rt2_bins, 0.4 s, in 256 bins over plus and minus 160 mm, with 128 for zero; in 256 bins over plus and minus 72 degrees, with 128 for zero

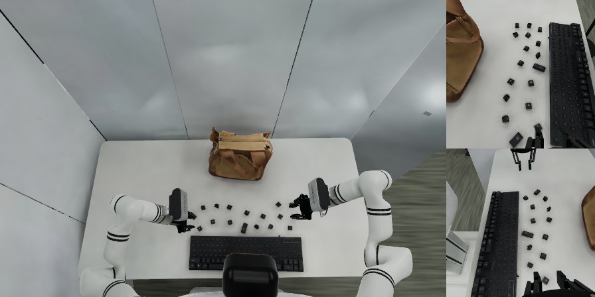R 333 -183 186, -6 53 -84, 100 5 -4, 29. L 298 189 142, 6 -46 -88, -99 -11 -1, 28. Camera 67 53 1246, 43 2 -90, 2 -100 -1

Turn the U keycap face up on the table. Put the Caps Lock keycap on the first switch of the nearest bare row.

0 143 103 85 88 124 126 139 138 139 109 162 132 123 138
